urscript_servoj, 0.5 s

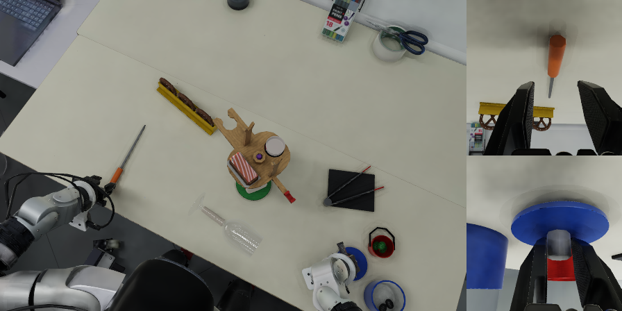R joints -71 -80 104 -22 -42 31 55, 273 -286 24, 41 -41 -82, 71 70 1, 19. L joints 53 75 35 -26 94 -33 -8, 177 324 50, 57 5 -82, -8 100 0, 34. Camera 106 -58 940, 29 14 -95, 45 -89 0
servoj([-1.2450, -1.3880, 1.8165, -0.3874, -0.7312, 0.5464, 0.9590]) # right
rq_move(196) # right
servoj([0.9250, 1.3011, 0.6080, -0.4601, 1.6402, -0.5694, -0.1319]) # left
rq_move(147) # left

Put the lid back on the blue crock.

servoj([-1.3481, -1.5082, 1.7896, -0.4832, -0.7017, 0.4549, 1.0263]) # right
rq_move(255) # right
rq_move(148) # left
